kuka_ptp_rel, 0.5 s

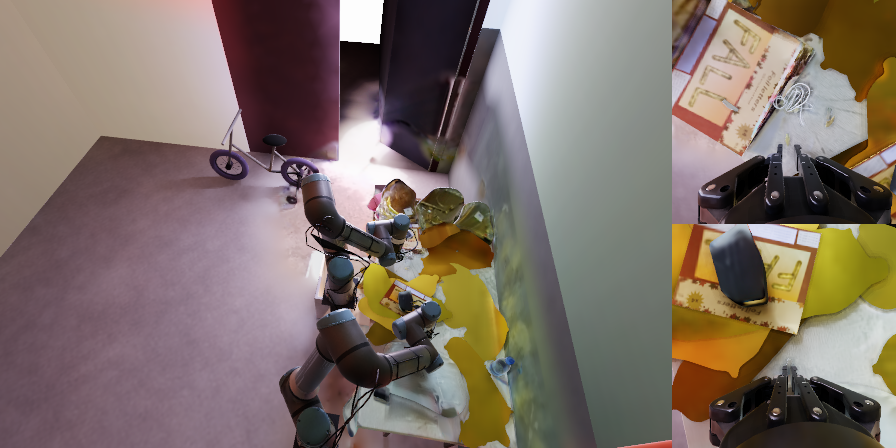R joints 126 -65 108 -130 -89 136, 362 129 18, -5 -2 -100, 99 -16 -4, 8. L joints 108 -100 147 -135 -90 162, 234 526 35, -3 -1 -100, 58 -81 -1, 21. Camera 102 -463 1626, -9 58 -81, 99 16 0

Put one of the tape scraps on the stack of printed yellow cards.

R: GRIP(0.1)
L: PTP_REL {A1 -0.01, A2 1.37, A3 0.56, A4 -1.92, A5 0.00, A6 -0.01}
L: GRIP(20.3)
